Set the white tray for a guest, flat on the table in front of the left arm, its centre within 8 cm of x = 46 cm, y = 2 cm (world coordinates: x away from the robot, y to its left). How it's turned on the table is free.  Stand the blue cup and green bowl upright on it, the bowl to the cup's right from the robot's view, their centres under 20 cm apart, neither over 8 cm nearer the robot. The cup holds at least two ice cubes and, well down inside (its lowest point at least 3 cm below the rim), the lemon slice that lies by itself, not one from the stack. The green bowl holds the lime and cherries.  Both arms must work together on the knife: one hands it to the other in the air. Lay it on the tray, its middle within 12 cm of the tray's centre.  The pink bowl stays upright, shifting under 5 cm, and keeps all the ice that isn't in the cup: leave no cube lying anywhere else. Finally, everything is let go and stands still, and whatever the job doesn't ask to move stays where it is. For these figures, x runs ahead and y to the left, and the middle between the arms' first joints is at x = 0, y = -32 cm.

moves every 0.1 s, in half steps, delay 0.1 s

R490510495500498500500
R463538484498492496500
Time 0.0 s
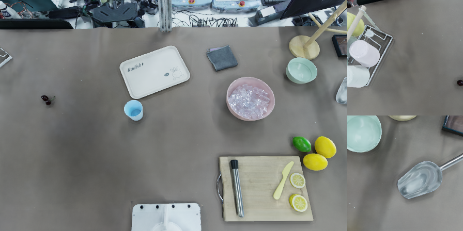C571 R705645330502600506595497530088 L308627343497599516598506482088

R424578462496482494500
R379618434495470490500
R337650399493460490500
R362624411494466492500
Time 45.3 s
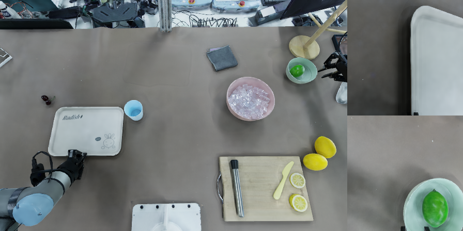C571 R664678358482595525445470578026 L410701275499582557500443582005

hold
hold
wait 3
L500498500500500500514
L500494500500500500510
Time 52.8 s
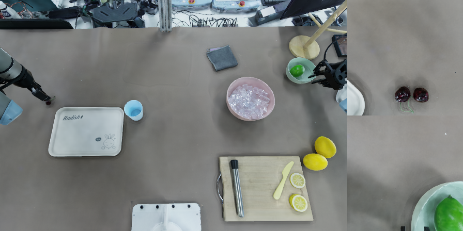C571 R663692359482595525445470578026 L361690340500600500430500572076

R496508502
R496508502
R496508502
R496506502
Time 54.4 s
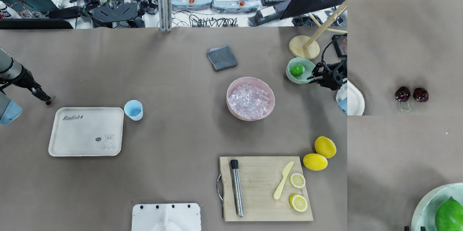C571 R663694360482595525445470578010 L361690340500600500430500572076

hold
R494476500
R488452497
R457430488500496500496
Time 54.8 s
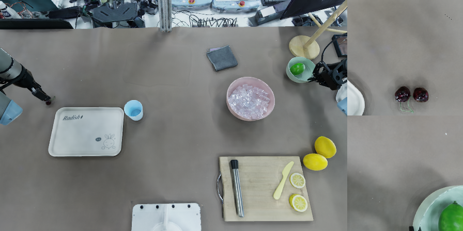C571 R662693360482595525445470578004 L361690340500600500430500572076

R429414478500494500496
R395406471500492500496
R374402463500490500496
R360402459500490500496
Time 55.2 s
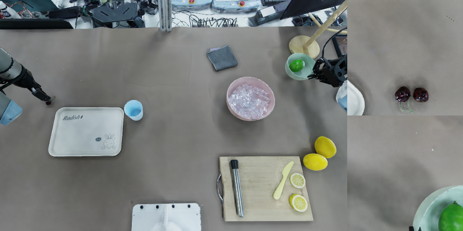C571 R654684358482595524444470577004 L361690340500600500430500572076

R352402456500490498496
R350400456500490498496
R386424466500492500496
R386424466500492500496
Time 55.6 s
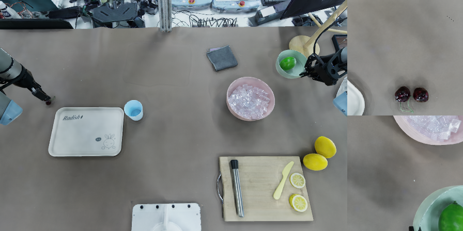C571 R637672353481595524440470574004 L361690340500600500430500572076

R384424466500492500496
R372416463500490500496
R360410461500490500496
R354404458500490500496
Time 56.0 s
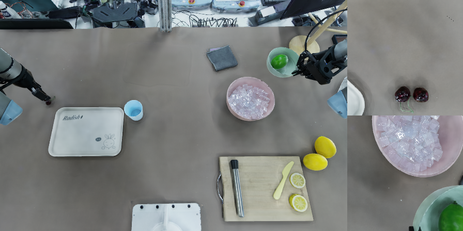C571 R622662349480595523438470572004 L361690340500600500430500572076

R386424468500492500496
R384424468500492500496
R380422468500492500496
R368414465500490500496
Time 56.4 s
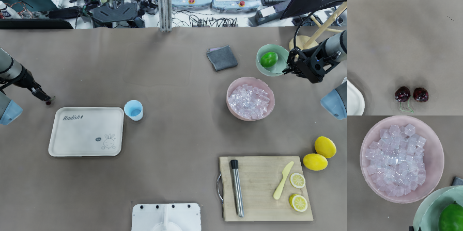C571 R607652345479595522435470570004 L361690340500600500430500572076

R358408463500490500496
R366412463500490500496
R376420465500490500496
R411442475500494500496
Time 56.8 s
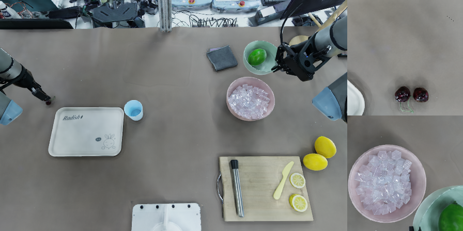C571 R590642341479595521432470567004 L361690340500600500430500572076

R441462483
R468478490
R484490495
R492496498
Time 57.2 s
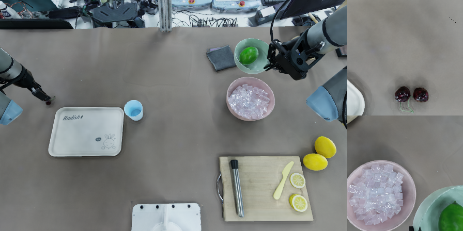C571 R582636338478595521431470566004 L361690340500600500430500572076

R496498500
hold
hold
hold
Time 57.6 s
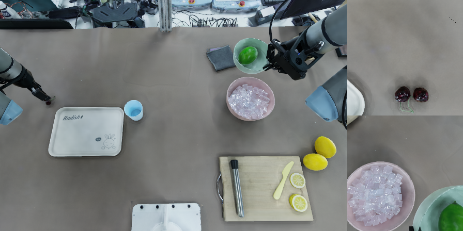C571 R581636338478595521431470566004 L361690340500600500430500572076

R486508505500498500496
R441530517500496498496
R370562531498492496496
R284598537498486494496
R306586530498488494496
R233606516500484494496
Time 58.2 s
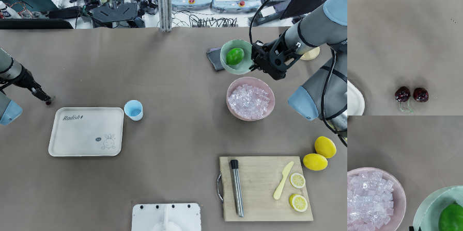C571 R568642341479596520429471564004 L361690340500600500430500572076

R291580505500488496496
R213598481500486498496
R275574480500490498496
R190586446500486500496
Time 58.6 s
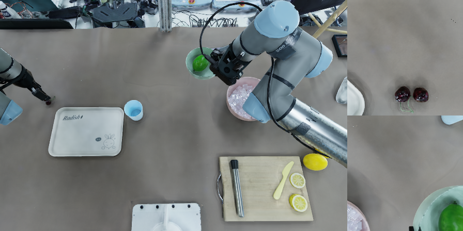C571 R539653343480596519424472560004 L361690340500600500430500572076

R258564449500488500496
R180570407500486500496
R252550421500488500496
R190548376500486502496
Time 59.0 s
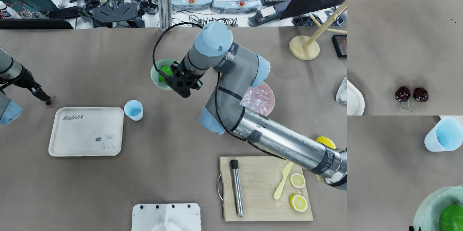C571 R505662336479596517421473555004 L361690340500600500430500572076

R263532400500490502496
R219526359500488504496
R289516389500492504496
R265506362500490504496
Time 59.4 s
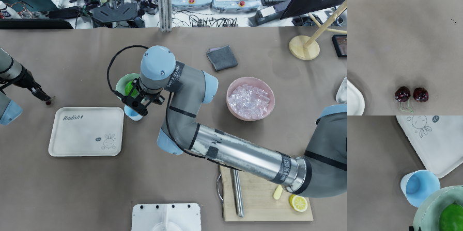C571 R473666323477596516419472551004 L361690340500600500430500572076

R327502393500492504496
R326496383500492504496
R357492400500494504496
R396494426
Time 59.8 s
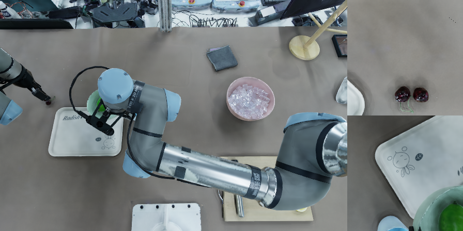C571 R449667309475596515418471548004 L361690340500600500430500572076

R434496453
R465498474
R483500487
R492500494
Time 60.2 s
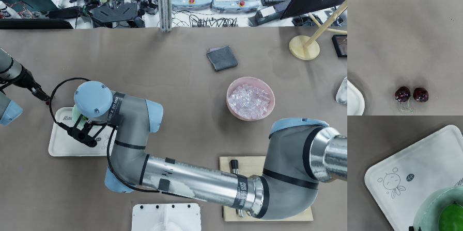C571 R439666301474595515417470547004 L361690340500600500430500572076

R496502498
hold
hold
hold
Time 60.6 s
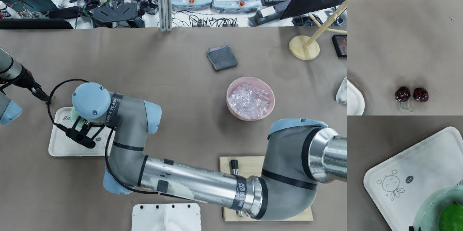C571 R438666301474595515417470547004 L361690340500600500430500572076

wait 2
R502510500
R502522500
R502534500
R502534500
R504540500
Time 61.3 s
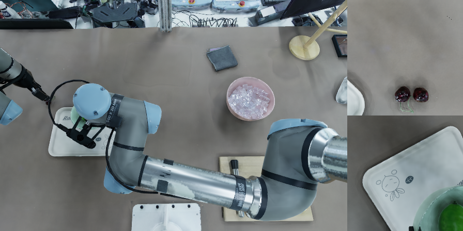C571 R438668301473595515417469547004 L361690340500600500430500572076

R504544500
R504548500
R504542500
R504544500
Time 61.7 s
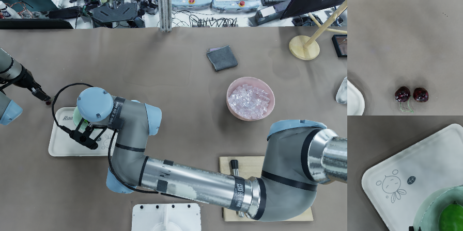C571 R438672301473595515417469547004 L361690340500600500430500572076

R504546498
R504548498
R504542498
R506542500
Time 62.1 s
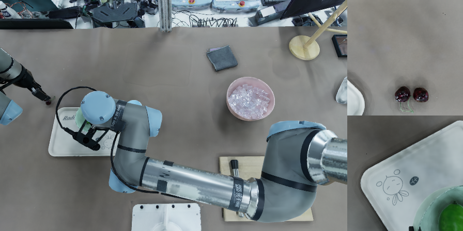C571 R438677301473595515417469547004 L361690340500600500430500572076

R506540500
R506540500
R504538500
R504536498
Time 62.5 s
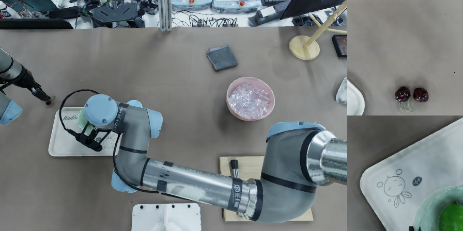C571 R438681301473595515417469547004 L361690340500600500430500572076

R504532498
R504528498
R502526500
R502524500
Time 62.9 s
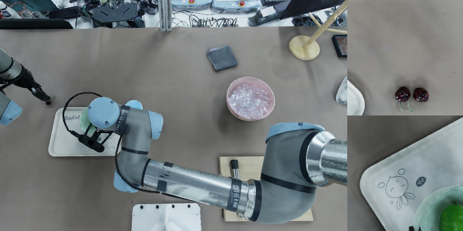C571 R438685301474595515417470547004 L361690340500600500430500572076

R502522500
R500518500
R500516498
R500512498
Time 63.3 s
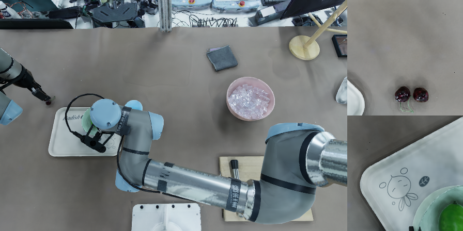C571 R439688301474595515417470547004 L361690340500600500430500572076

R500510498
R500510500
R500510500
R500510500
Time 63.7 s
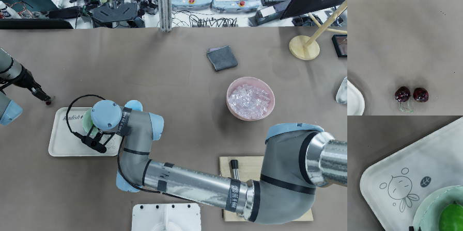C571 R439689301474595515417470547004 L361690340500600500430500572076

R498508500
R498508498
R498508498
R498508498
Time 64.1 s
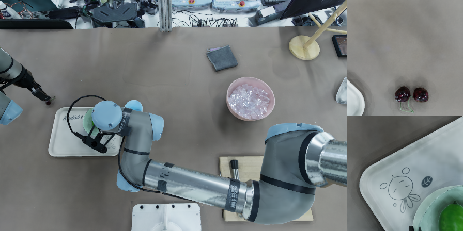C571 R439690301474595515417470547004 L361690340500600500430500572076

R500508500
R500508500
R500508500
R500508500
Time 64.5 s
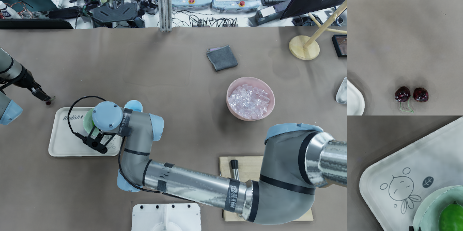C571 R439691301474595515417470547004 L361690340500600500430500572076

R498508500
R498506498
R498504498
R500502498
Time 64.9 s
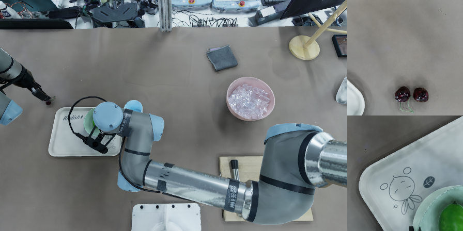C571 R439692301474595515417470547004 L361690340500600500430500572076

hold
hold
R500500498500500500516
R500498498500500500516
R500498500500500500516
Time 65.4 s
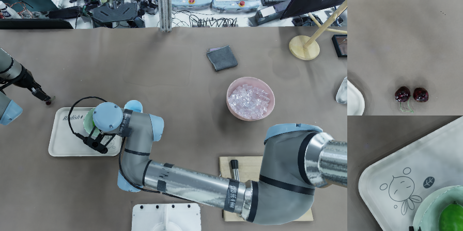C571 R438692301474595515417470547004 L361690340500600500430500572076

R500498500500500500516
R512472497500500498509
R522444493
R560418501496506496508
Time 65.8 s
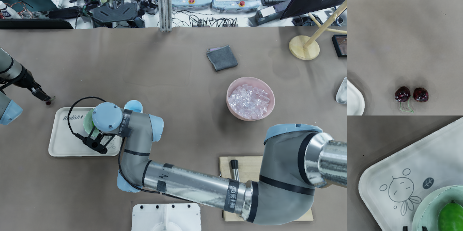C571 R438691300474595515417470547020 L361690340500600500430500572076

R594402509492514494508
R611402518490518491513
R619410522490520491513
R591436519492514492508
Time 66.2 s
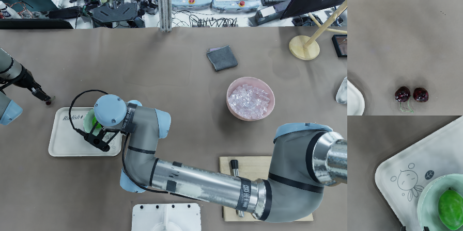C571 R447681301476596514419473551027 L361690340500600500430500572076

R563458513496510494505
R538478510498506496500
R522490507
R514496507
